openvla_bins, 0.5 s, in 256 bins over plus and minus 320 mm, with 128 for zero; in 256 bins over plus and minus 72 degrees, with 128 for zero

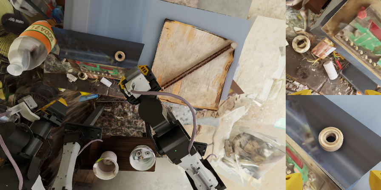R -34 -67 505, -48 -77 42, 82 -56 -10, 54. L -308 28 565, 18 -76 63, 81 -25 -53, 41. Camera 907, 4 22 -97

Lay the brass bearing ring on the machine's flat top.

128 128 128 128 128 128 151 128 128 128 128 128 128 113
